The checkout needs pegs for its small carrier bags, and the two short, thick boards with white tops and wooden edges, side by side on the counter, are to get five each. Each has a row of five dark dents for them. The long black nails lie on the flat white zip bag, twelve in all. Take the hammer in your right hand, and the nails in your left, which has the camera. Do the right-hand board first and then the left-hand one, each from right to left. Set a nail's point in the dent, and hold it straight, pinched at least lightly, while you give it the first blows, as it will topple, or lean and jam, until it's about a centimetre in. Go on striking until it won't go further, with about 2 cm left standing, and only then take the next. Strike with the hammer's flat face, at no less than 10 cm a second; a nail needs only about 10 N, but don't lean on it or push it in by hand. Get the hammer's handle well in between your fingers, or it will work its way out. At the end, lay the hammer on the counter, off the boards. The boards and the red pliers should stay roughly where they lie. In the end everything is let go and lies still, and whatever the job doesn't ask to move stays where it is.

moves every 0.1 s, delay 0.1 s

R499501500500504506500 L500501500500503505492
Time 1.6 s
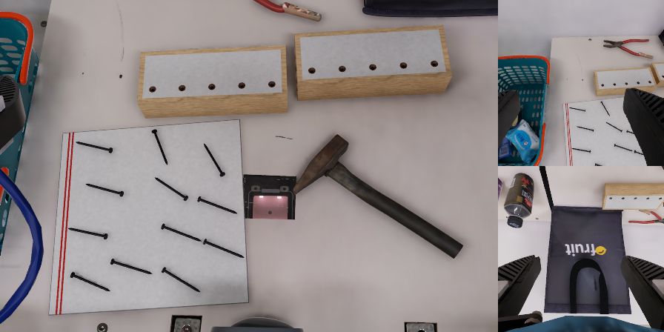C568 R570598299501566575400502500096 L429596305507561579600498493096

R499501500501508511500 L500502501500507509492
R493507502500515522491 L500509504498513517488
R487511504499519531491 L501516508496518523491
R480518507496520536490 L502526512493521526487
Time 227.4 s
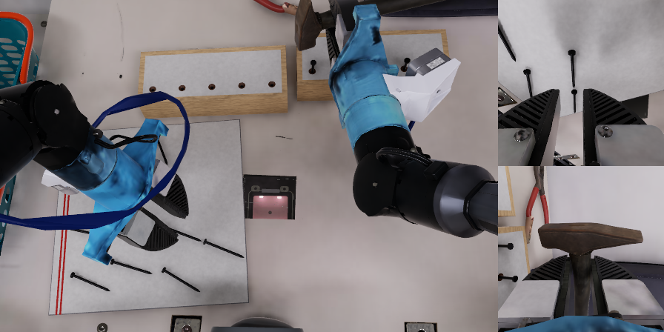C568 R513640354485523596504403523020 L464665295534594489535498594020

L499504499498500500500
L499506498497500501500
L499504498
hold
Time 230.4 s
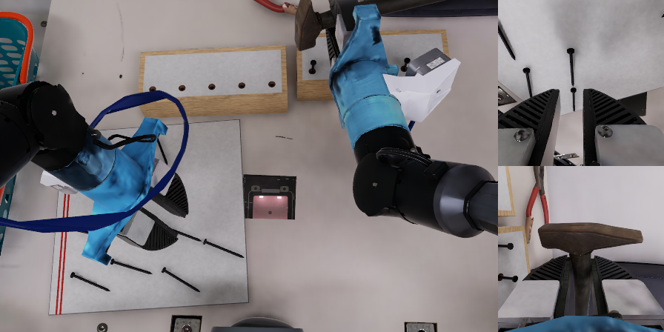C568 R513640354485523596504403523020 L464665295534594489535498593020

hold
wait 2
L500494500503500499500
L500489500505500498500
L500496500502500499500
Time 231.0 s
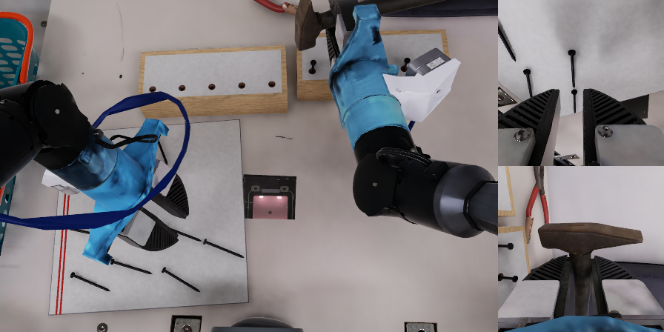C568 R513640354485523596504403523020 L464665295534594489535498594020

L499505499497500501500
L499506498497500501500
L500504498
hold
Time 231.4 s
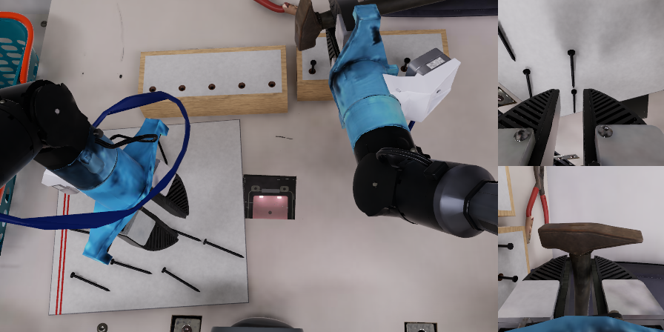C568 R513640354485523596504403523020 L464666295534594489535499594020

hold
L500495500502500499500
L500490500505500498500
L500496500502500499500
L499504499498500500500
L499506498497500501500
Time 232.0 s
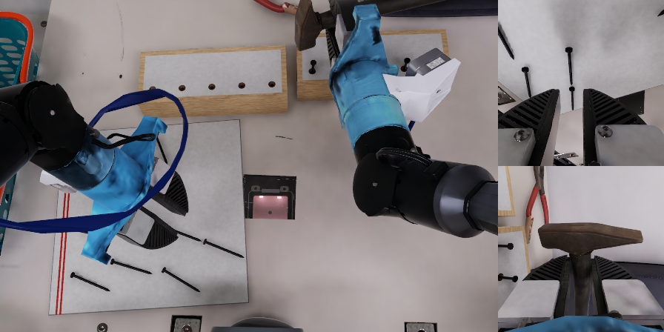C568 R513640354485523596504403523020 L464664296534594491535497593020

L500504498
hold
hold
hold
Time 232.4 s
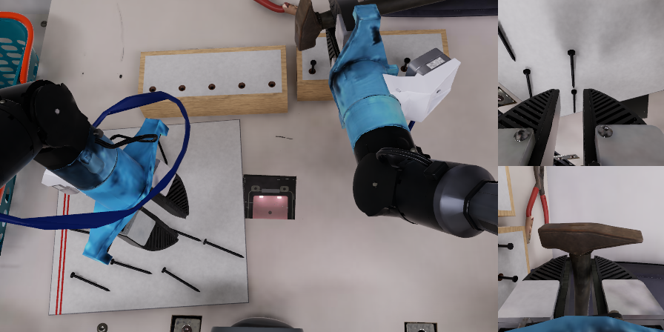C568 R513640354485523596504403523020 L464666295534594489535499594020

L500495500502500499500
L500490500505500498500
L500496500502500499500
L500504499498500500500
L499506498497500501500
L499504498
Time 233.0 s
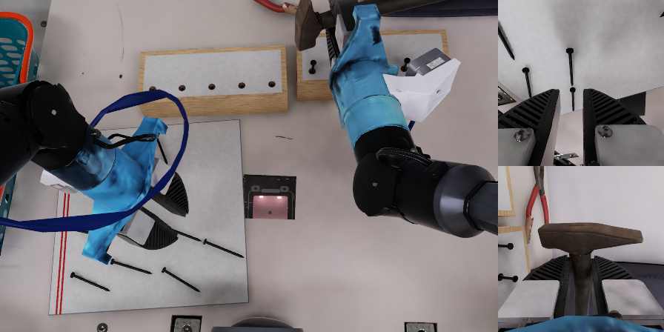C568 R513640354485523596504403523020 L464665295534594490535498594020

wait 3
L500495500502500499500
L500490500505500498500
L500496500502500499500
L500504499498500500500
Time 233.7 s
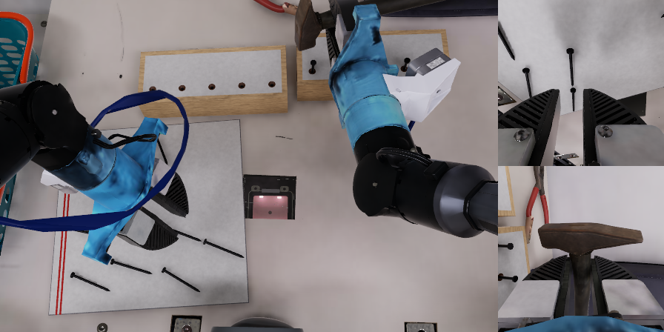C568 R513640354485523596504403523020 L464665295534594490535497593020

L500506498497500501500
L500504498
hold
hold
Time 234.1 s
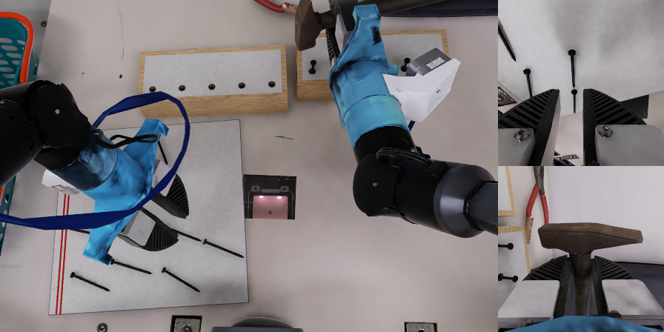C568 R513640354485523596504403523020 L464666295533594489535499594020

hold
L500495500503500499500
L500489500505500498500
L500496500502500499500
L500504499498500500500
L500506499497501501500
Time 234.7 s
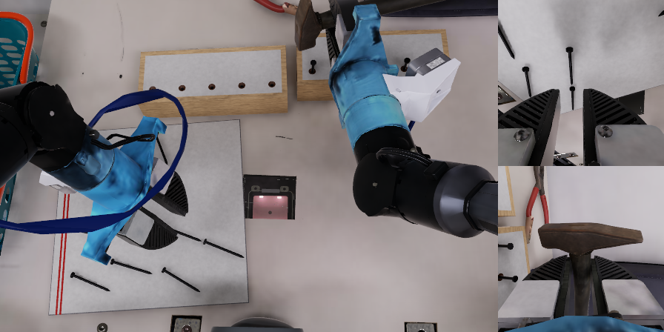C568 R513640354485523596504403523020 L464664295534594491535497594020

L500504499
hold
hold
hold
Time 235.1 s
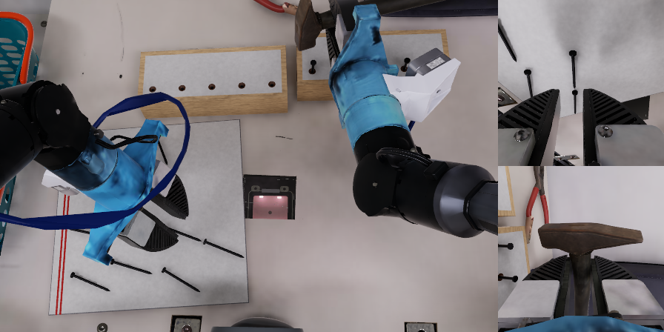C568 R513640354485523596504403523020 L464666295533594488535499594020

L500494501503500499500
L500489501506500498500
L500495500502500499500
L500504499498500500500
L500506498497500500500
L500504499
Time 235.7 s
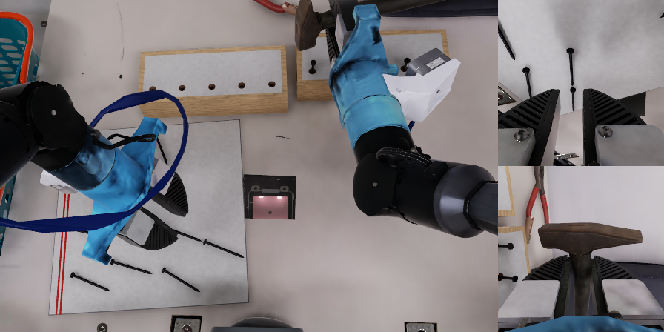C568 R513640354485523596504403523020 L464665295534594490535498594020

hold
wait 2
L500495500502500499500
L501489500505500498500
L501495500502500499500
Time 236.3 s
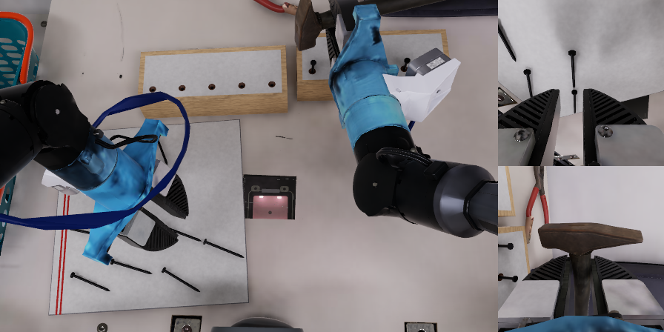C568 R513640354485523596504403523020 L464665295534594489535498594020

L500504499498500500500
L500506498497500501500
L500504499
hold
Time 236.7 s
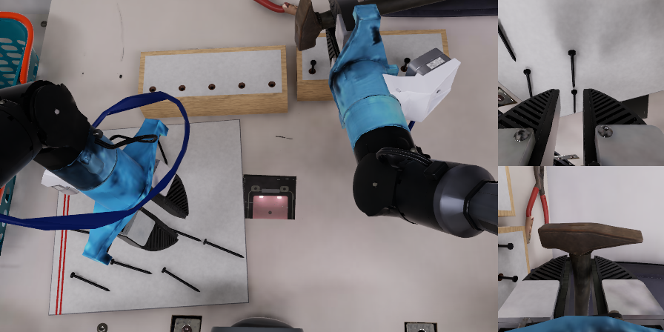C568 R513640354485523596504403523020 L464666295533594489535499594020

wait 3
L500494500503500499500
L500489501506500498500
L500495500502500499500
L500504499497500500500
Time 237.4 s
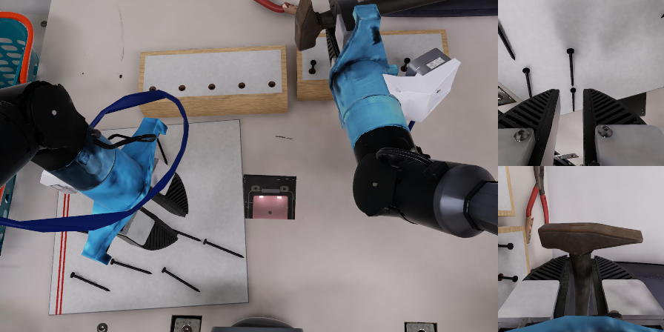C568 R513640354485523596504403523020 L464665295534594491535497594020

L500506498497500501500
L500504498
hold
hold
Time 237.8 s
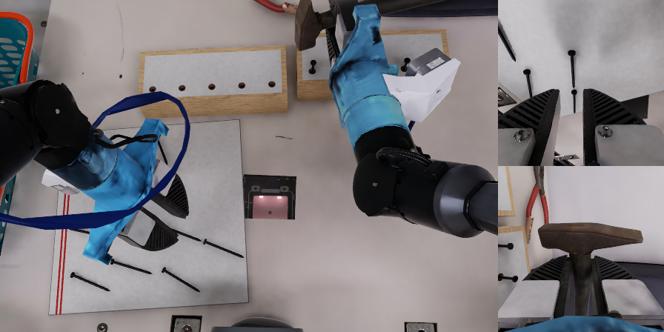C568 R513640354485523596504403523020 L464666295533594489535499594020

L500495500502500499500
L500489500505500498500
L500495500502500499500
L500504499498500500500
L500506498497500501500
L500504498
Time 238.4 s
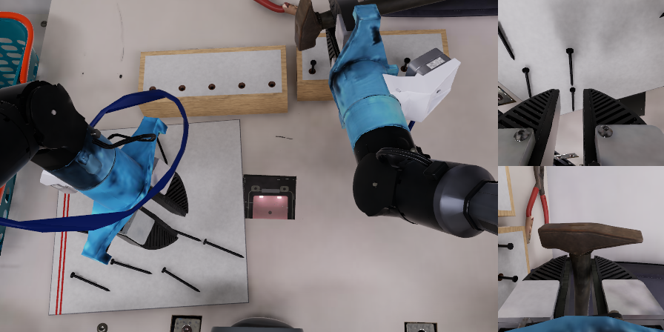C568 R513640354485523596504403523020 L464665295534594490535498594020

hold
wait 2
L500495500502500499500
L500490500505500498500
L500496500502500499500
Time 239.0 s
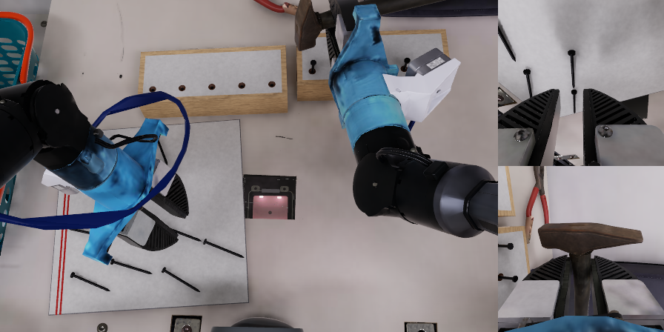C568 R513640354485523596504403523020 L464665295534594489535498594020

L500504499498500500500
L500506498497500501500
L500504499
hold
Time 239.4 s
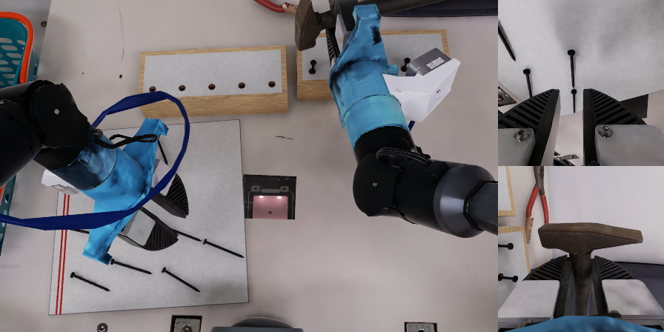C568 R513640354485523596504403523020 L464666295533594489535499594020

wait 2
L500494500503500499500
L500489500505500498500
L500495500502500499500
L500504499497500500500
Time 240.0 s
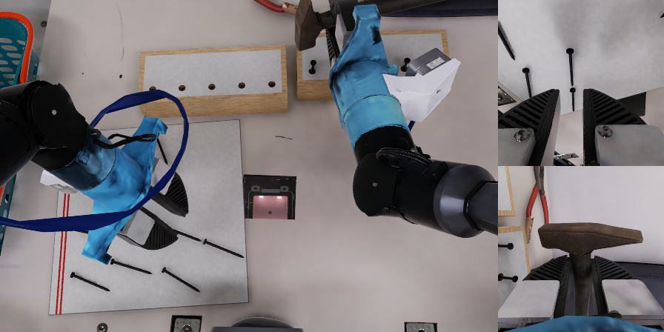C568 R513640354485523596504403523020 L464665295534594491535497594020

L500506498497500501500
L500504498
hold
hold
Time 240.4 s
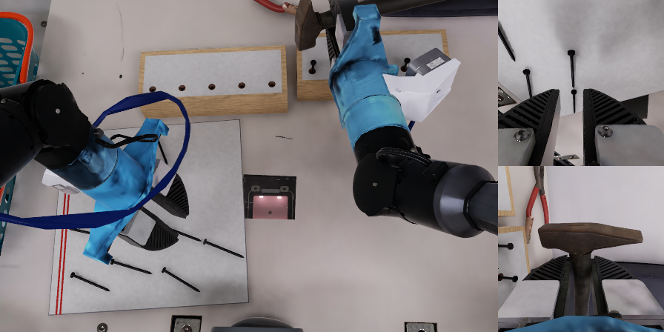C568 R513640354485523596504403523020 L464666295533594489535499594020

hold
L500495500502500499500
L500489500505500498500
L500496500502500499500
L499504499498499500500
L499506498497499501500
L499504498
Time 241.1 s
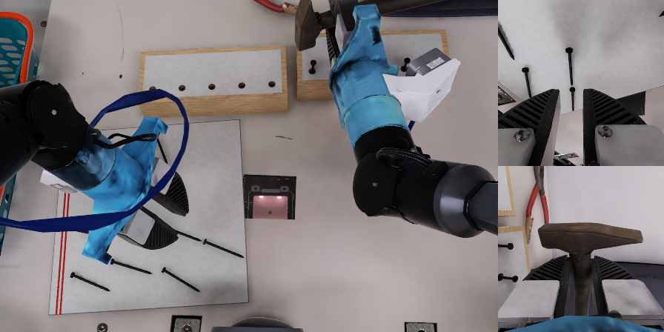C568 R513640354485523596504403523020 L464665295534594490535497593020

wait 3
L500496500502500499500
L500490500505500498500
L500496500502500499500
L500504499497500500500
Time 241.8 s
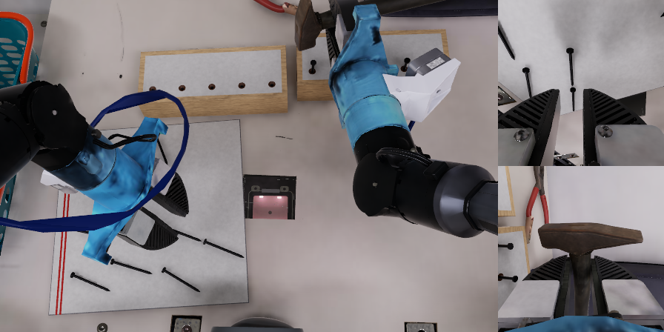C568 R513640354485523596504403523020 L464665295534594490535497593020

L500506499496500501500
L500504499
hold
hold
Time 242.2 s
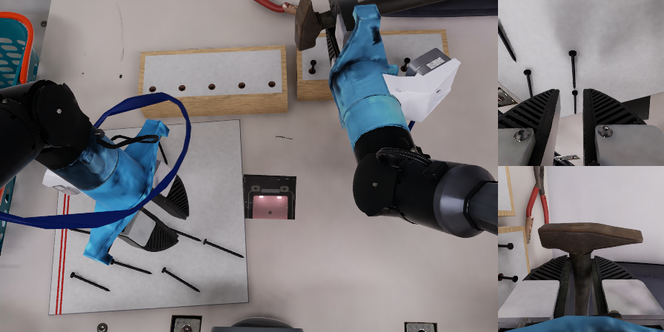C568 R513640354485523596504403523020 L464666295533594488535499594020

hold
L500493501503500499500
L500488501506500498500
L500495500503500499500
L500504499498500500500
L499506498496499501500
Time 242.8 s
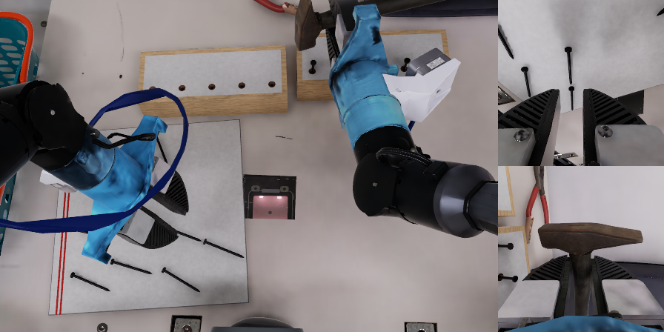C568 R513640354485523596504403523020 L464664296534594491535496593020

L499505498
hold
hold
hold
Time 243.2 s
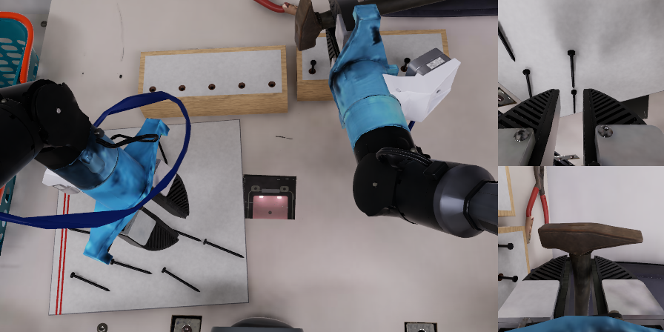C568 R513640354485523596504403523020 L464666295533594488535499594020

L500494500503500499500
L500489500505500498500
L500495500502500499500
L500504499498500500500
L500506498497500501500
L500504498
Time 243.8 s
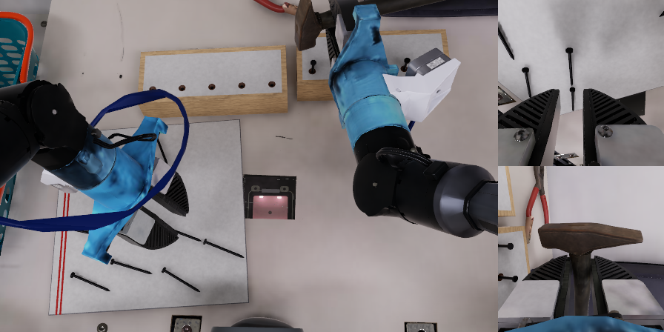C568 R513640354485523596504403523020 L464665295534594490535498593020

hold
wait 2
L500495500502500499500
L500490500505500498500
L500496500502500499500
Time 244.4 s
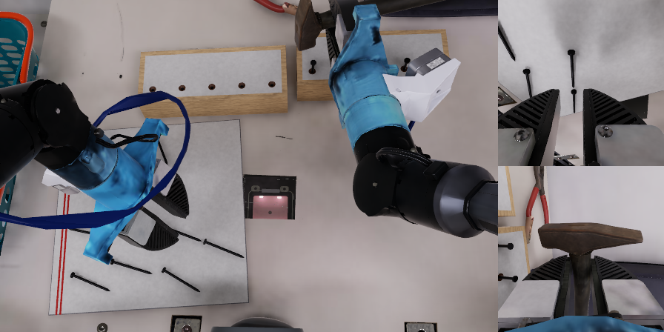C568 R513640354485523596504403523020 L464665295534594489535498594020

L500504499498500500500
L500506498497500500500
L500504499
hold
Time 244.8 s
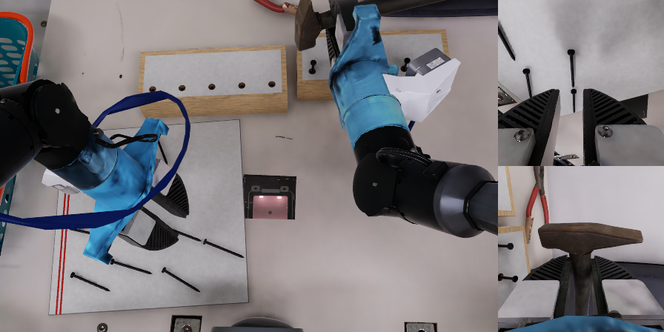C568 R513640354485523596504403523020 L464666295533594489535499594020

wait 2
L500494500503500499500
L500489500505500498500
L500495500502500499500
L500504498498500500500
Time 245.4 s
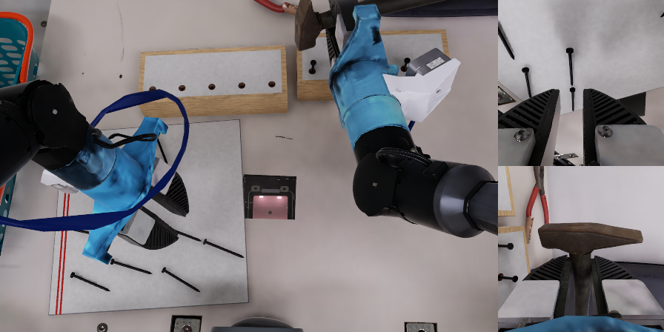C568 R513640354485523596504403523020 L464665296534594490535497594020

L500506498497500501500
L500504498
hold
hold
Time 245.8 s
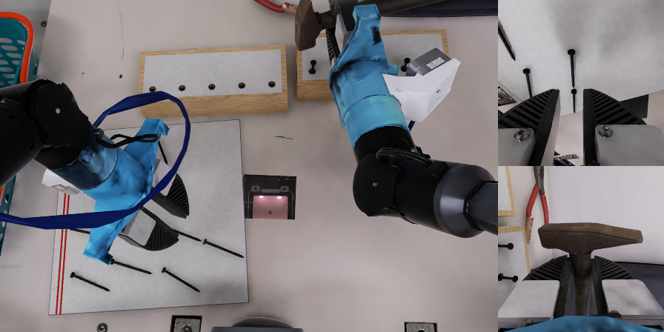C568 R513640354485523596504403523020 L464666295533594489535499594020

hold
L500495500503500499500
L500490500505500498500
L500496500502500499500
L499504499498500500500
L500506498497500501500
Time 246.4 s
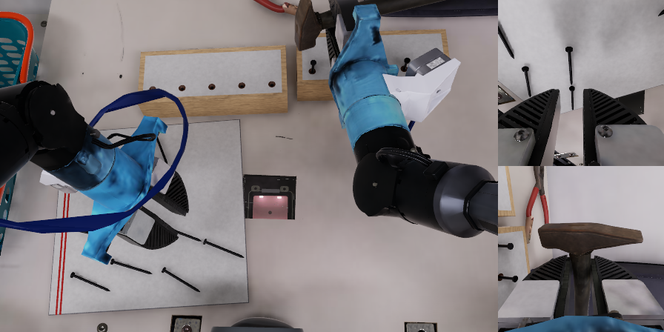C568 R513640354485523596504403523020 L464664295534594491535497594020

L500504499
hold
hold
hold
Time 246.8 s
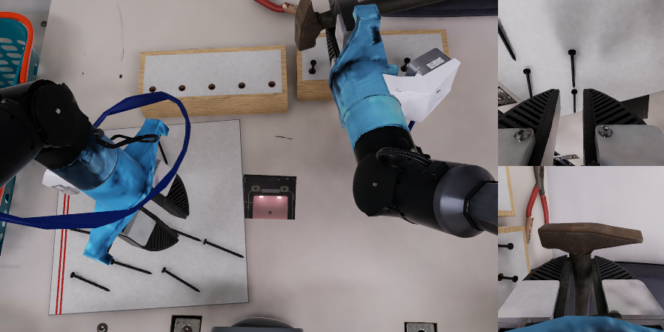C568 R513640354485523596504403523020 L464666295533594488535499594020

hold
L500494501503500499500
L500489501506500498500
L500495500502500499500
L500504499498500500500
L500506498497500501500
L500504498
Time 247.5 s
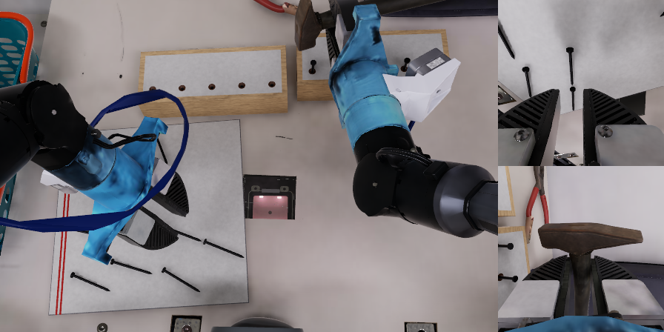C568 R513640354485523596504403523020 L464665295534594489535498594020

L500501500
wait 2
L500495500503500499500
L500490501505500498500
L500496500502500499500
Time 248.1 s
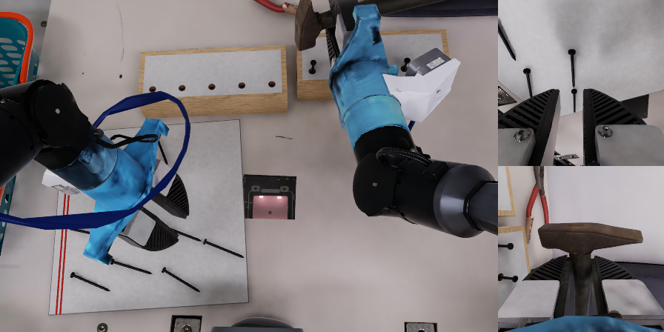C568 R513640354485523596504403523020 L464665295534594489535498594020

L500504499498500500500
L500506498
L500504499
hold
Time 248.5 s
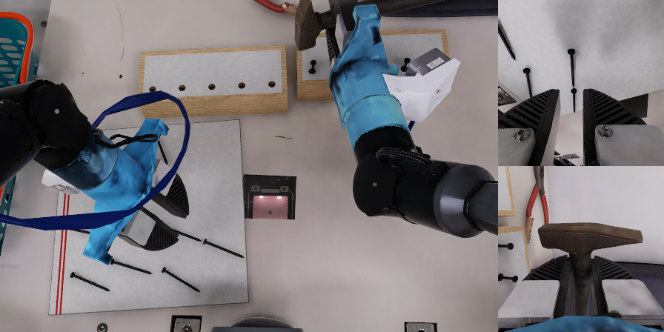C568 R513640354485523596504403523020 L464665295534594489535499594020

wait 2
L501495500503500499500
L501490500505500498500
L501496500502500499500
L500504499498500501500
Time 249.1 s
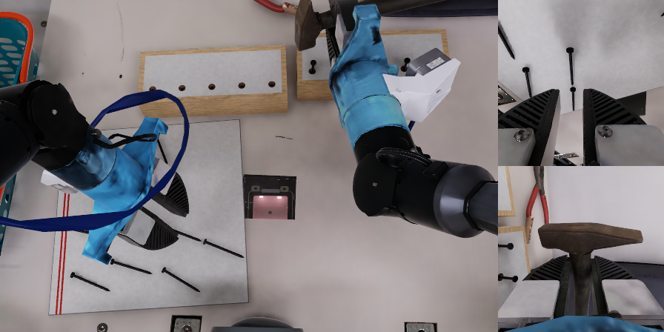C568 R513640354485523596504403523020 L464664295534593490535497593020

L500506498497500501500
L500504499
hold
hold
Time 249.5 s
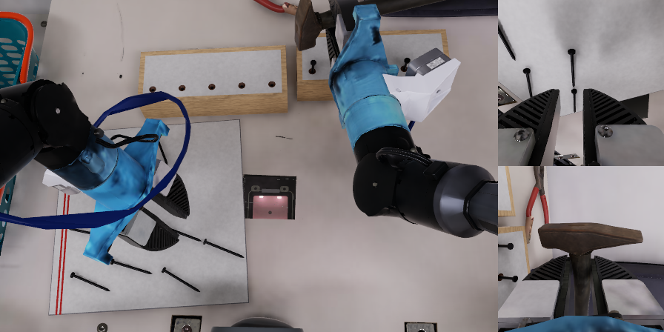C568 R513640354485523596504403523020 L464666295534593488535499594020

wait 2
L500495500503500499500
L500489500505500499500
L500496500502500499500
L500504499498500501500
L499506498497500501500
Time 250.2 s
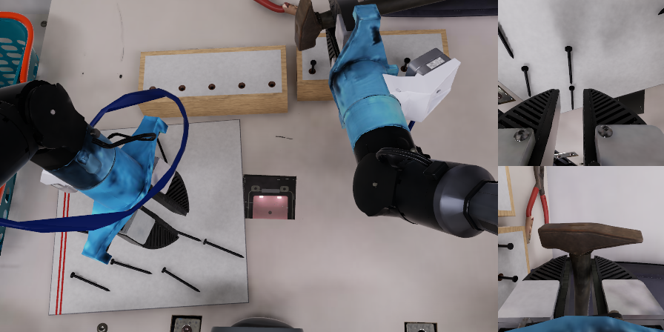C568 R513640354485523596504403523020 L464664295534593490535497593020

L500504498
hold
hold
hold
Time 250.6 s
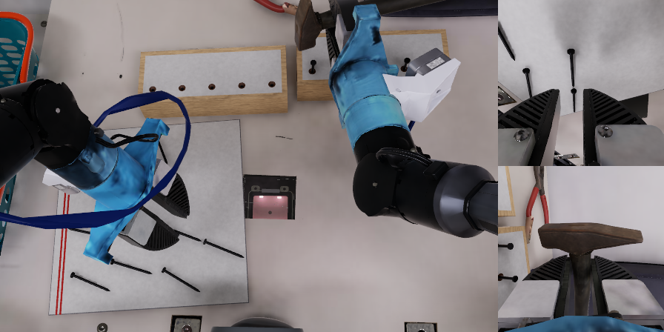C568 R513640354485523596504403523020 L464666295534593488535499593020

L499495500503500499500
L500490500505500499500
L500496500502500500500
L500505499498500501500
L499506498497500501500
L499504499
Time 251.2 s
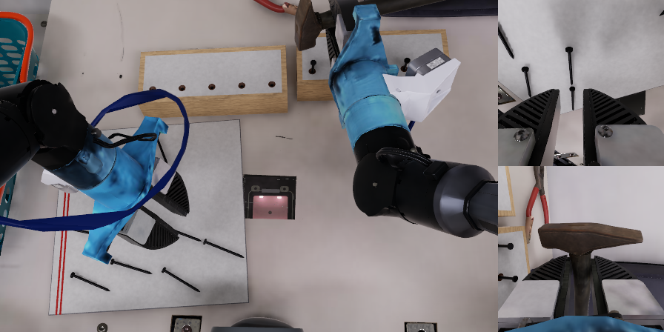C568 R513640354485523596504403523020 L464665295534593489535498593020

hold
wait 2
L500495500503500499500
L500490500505500499500
L500496500502500499500
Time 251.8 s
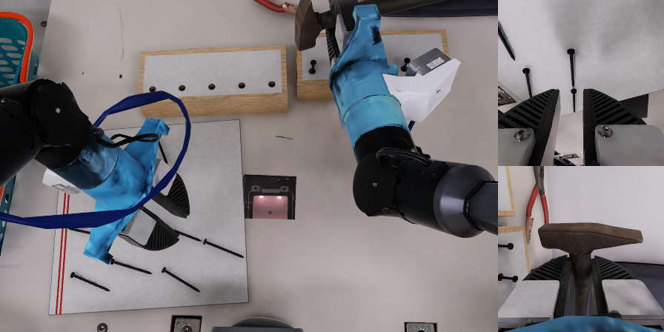C568 R513640354485523596504403523020 L464665295534593489535498593020

L499504499498500501500
L499506498497500501500
L500504498
hold
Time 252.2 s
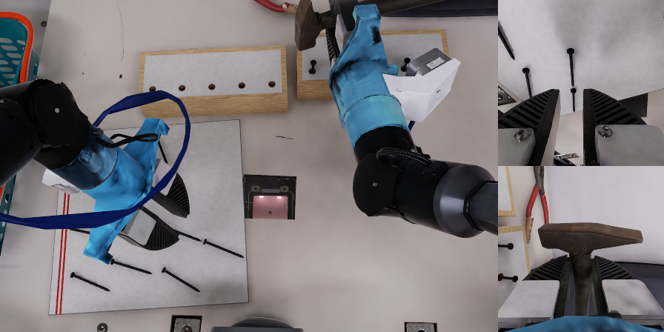C568 R513640354485523596504403523020 L464665295534593489535499593020

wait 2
L500495500503500499500
L500490500505500499500
L500496500502500499500
L499505499498500500500
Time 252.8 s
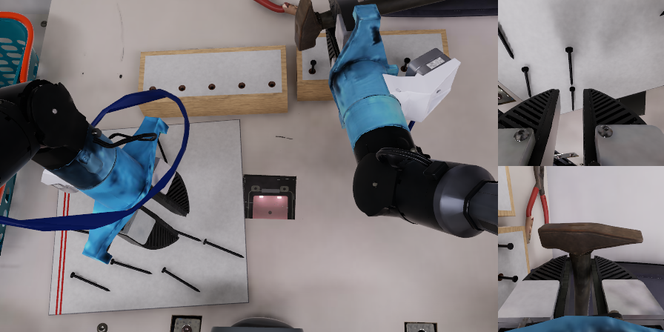C568 R513640354485523596504403523020 L464664296534593490535497593020

L499506498497500501500
L500504498
hold
hold
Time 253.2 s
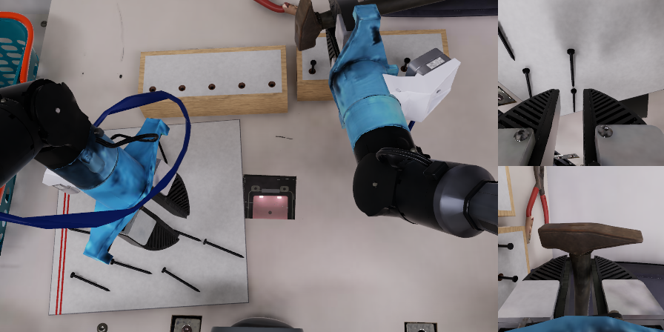C568 R513640354485523596504403523020 L464666295534593488535499593020

hold
L500495500503500499500
L500490500505500498500
L500496500502500499500
L500505499498500501500
L500506498497500501500
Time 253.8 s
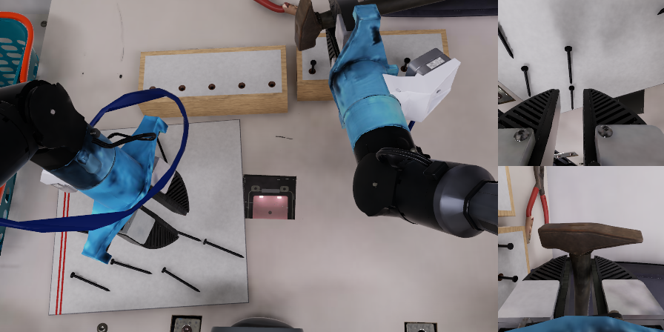C568 R513640354485523596504403523020 L464664296534593490535497593020

L500504499
hold
hold
hold
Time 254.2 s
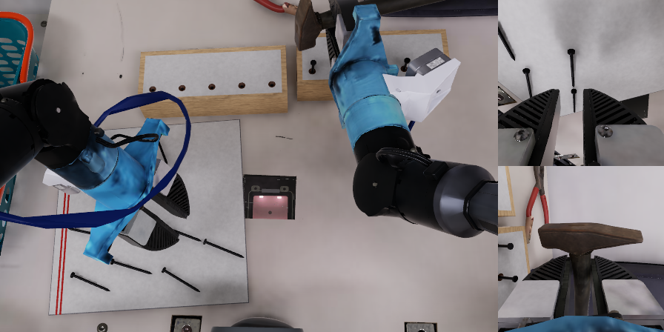C568 R513640354485523596504403523020 L464666295534593488535499593020

L500495500503500499500
L500489500506500498500
L500496500502500499500
L500505499498500501500
L500507498497500501500
L500505499
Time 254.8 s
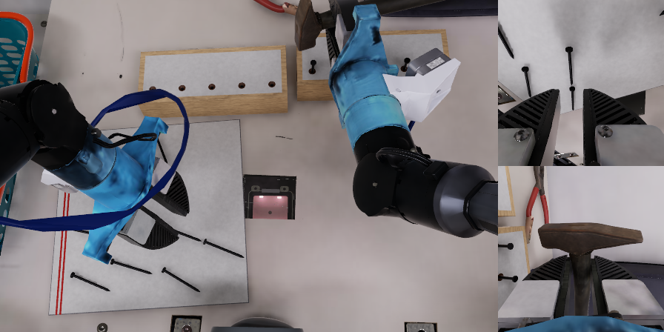C568 R513640354485523596504403523020 L464665295534593489535498593020

L500501500
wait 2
L500495500503500499500
L500490501505500498500
L500496500502500499500
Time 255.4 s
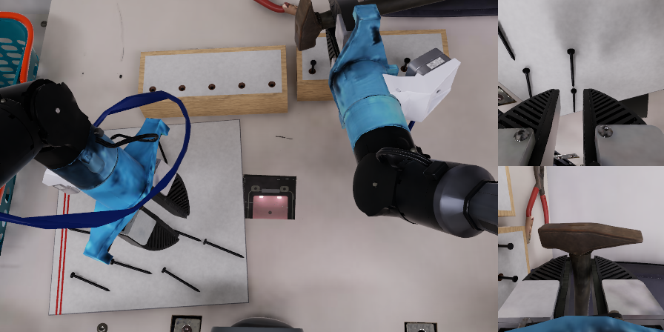C568 R513640354485523596504403523020 L464666295534593488535499594020

L500505499498500501500
L500506498497500501500
L500504499
hold
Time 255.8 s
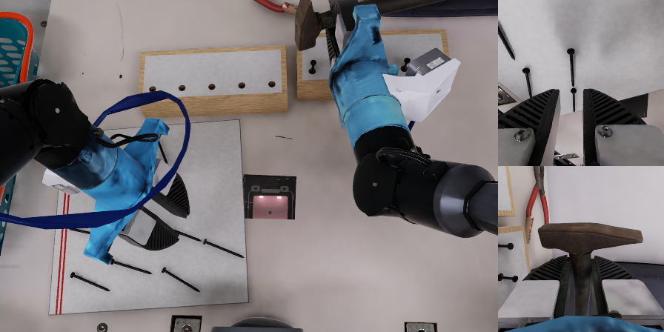C568 R513640354485523596504403523020 L464666295534593488535499594020

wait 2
L500495500503500499500
L500489501506500498500
L500495500502500499500
L500505499498500501500
